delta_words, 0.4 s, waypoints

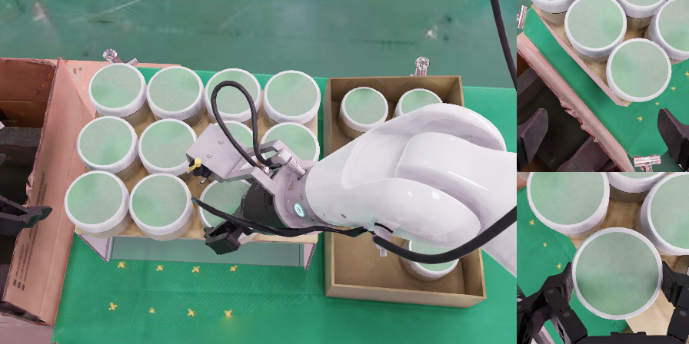R -40 728 253, -37 89 26, 59 0 81, 83. L -299 671 263, 33 89 32, 70 0 -71, 96. Camera 969, 0 92 39, 100 0 0

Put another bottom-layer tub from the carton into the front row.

R left 7 down 8 away 6 tipaway 0 close 13 L right 0 tipaway 0 close 1
